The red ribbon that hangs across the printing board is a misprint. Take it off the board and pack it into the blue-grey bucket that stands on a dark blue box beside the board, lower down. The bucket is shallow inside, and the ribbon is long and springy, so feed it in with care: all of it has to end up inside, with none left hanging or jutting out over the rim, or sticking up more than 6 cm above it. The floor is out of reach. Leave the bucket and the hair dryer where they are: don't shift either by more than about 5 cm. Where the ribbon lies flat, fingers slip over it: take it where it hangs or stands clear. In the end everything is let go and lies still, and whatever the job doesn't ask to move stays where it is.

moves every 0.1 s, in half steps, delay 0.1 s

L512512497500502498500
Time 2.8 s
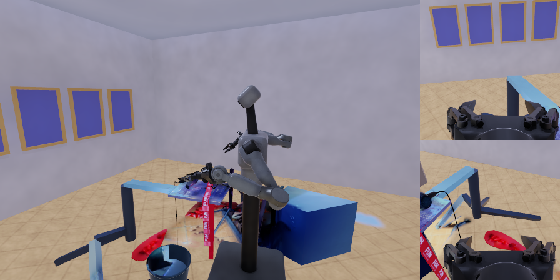C512 R534634771419558491489499599090e671600726 L456628588416524549551504586090e600638531

L521524493499502496500
L546554486496504491495e561444487
L568574481494508489500e581422487
L585596478492510483492
L588602473492510483495
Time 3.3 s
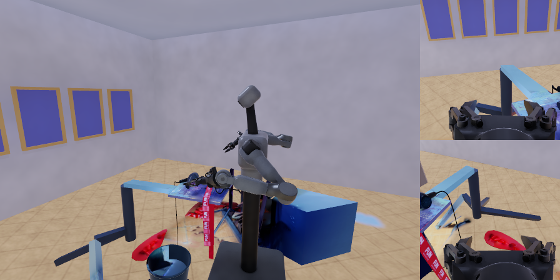C512 R534634771419558491489499599090e671600726 L469642586422532553557504582084e612628530

L588602473492510483492
L588602473492510483495
L585600478493508485493
L584602482493508485495
L579598495493508485494
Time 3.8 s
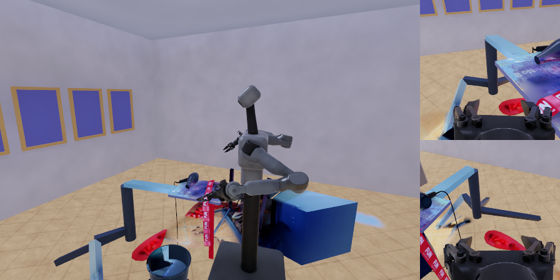C512 R534634771419558491489499599090e671600726 L490667581431545557565502576074e626615535

L572596503493506487500
L560590522496504491500
L551588530498504492500
L537570537
L526558535499500496500
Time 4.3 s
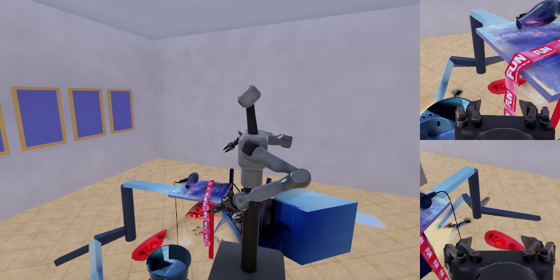C512 R534634771419558491489499599090e671600726 L505688585438552558569500573070e631611538

L516538527
L510524518
L504510507
L501504504
hold
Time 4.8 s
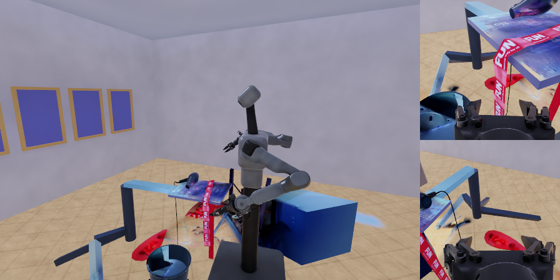C512 R534634771419558491489499599090e671600726 L507694589438553558568500573070e631614539

hold
L493506506
L488510511
L478522523
L468530531
L460536541
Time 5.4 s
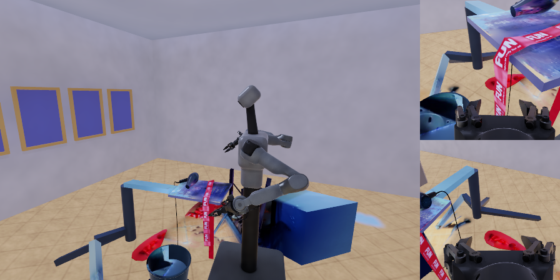C512 R534634771419558491489499599090e671600726 L503698594438553558568500573070e627620539

L458538544
L463534539500502500485
L468528531500502500485
L480520521500500500460
L488514513500500500460
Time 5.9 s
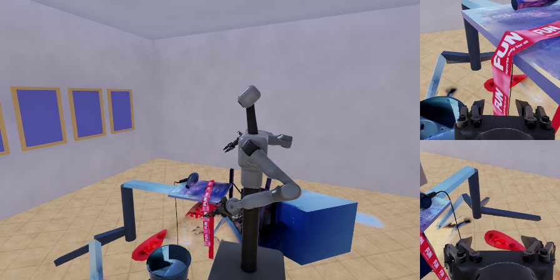C512 R534634771419558491489499599090e671600726 L494705602438553558569500573047e620631540

L495508505500500500460
L498504500500500500472
L500502500500500500485
hold
hold
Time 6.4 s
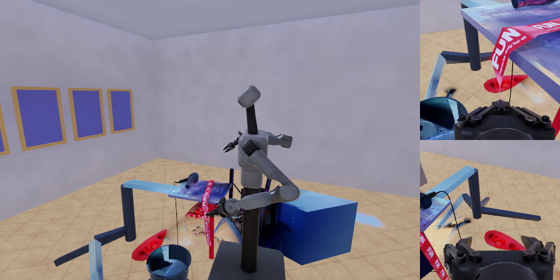C512 R534634771419558491489499599090e671600726 L494706603438553558569500573002e619632540

hold
hold
hold
hold
hold
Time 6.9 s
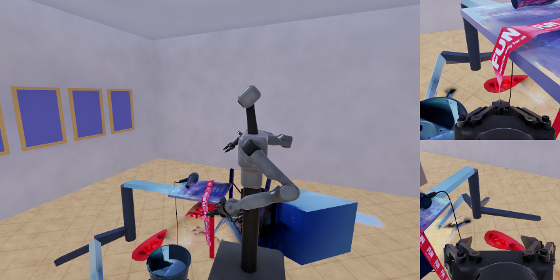C512 R534634771419558491489499599090e671600726 L494706603438553558569500573002e618632540

hold
hold
hold
hold
hold
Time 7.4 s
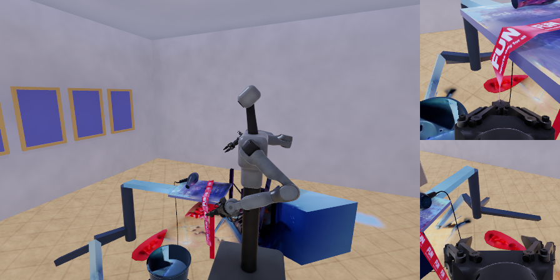C512 R534634771419558491489499599090e671600726 L494706603438553558569500573002e618632539

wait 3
L496492491
L492484481502502502499
L483462461503504503499
L478448443505504505499
L469430439506504507499
L467420442506504509499
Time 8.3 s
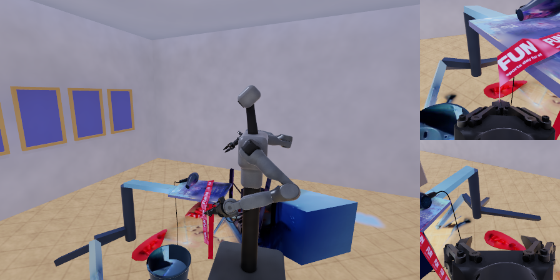C512 R534634771419558491489499599090e671600726 L489696594438548563571499571002e617629535

L465406452508504510499
L466396464511504512499
L463386481511504514499
L463378491511504514499
L465370501514504516499
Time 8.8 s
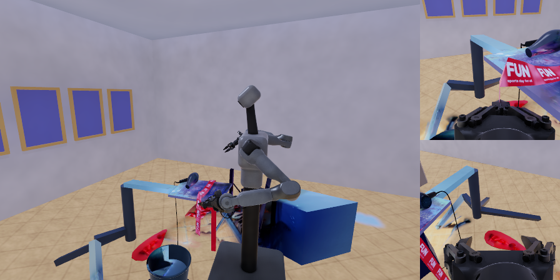C512 R534634771419558491489499599090e671600726 L480669586436535569573499568002e614627531

L462364504514504517499
L463362510515504515499
L464360512515504515499
L464360514516504517499
L464358514514504517499
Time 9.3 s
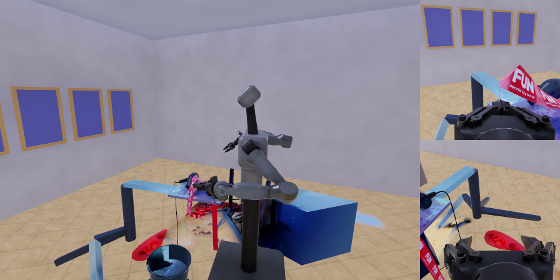C512 R534634771419558491489499599090e671600726 L471635588435515574575499566002e606630528

L466358515514504517499
L466358515516504517499
L468360515515504515499
L471360516515502515499
L479358519514502516499
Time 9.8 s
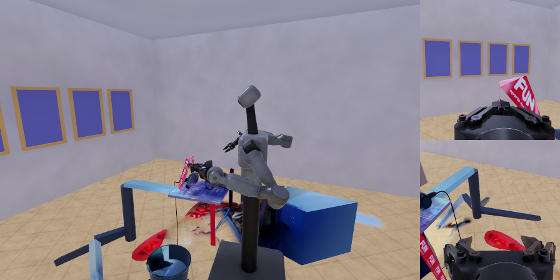C512 R534634771419558491489499599090e671600726 L462599592436496577577499564002e591634523

L486360521513504514499
L493360526511502512499
L500362529511502512499e434462461
L511360534511502512499e442448457
L515368534508502510499
